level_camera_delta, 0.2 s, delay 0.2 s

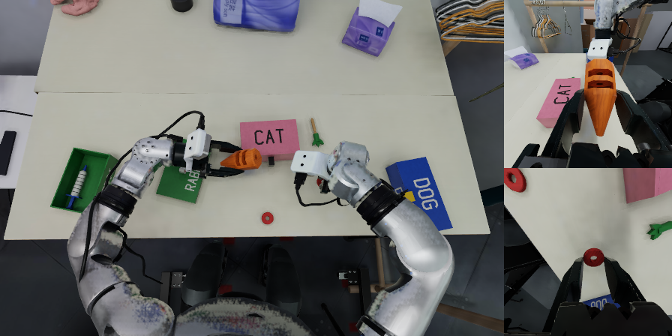R 194 625 146, 5 100 -2, 29 0 96, 29. L -10 555 172, 98 19 -5, -5 -3 -100, 40. Camera 691, 3 96 27, 100 -3 0

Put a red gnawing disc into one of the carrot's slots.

R424421510508490532471 L500500500500500500460
